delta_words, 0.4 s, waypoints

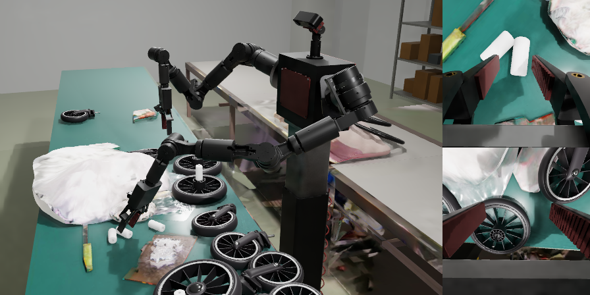R -256 708 2153, 1 100 0, -34 1 94, 86. L -339 851 1513, -46 87 20, 53 9 84, 48. Camera 897, 0 34 94, 100 0 0

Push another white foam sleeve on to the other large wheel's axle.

L left 2 down 20 away 2 cw 1 close 1
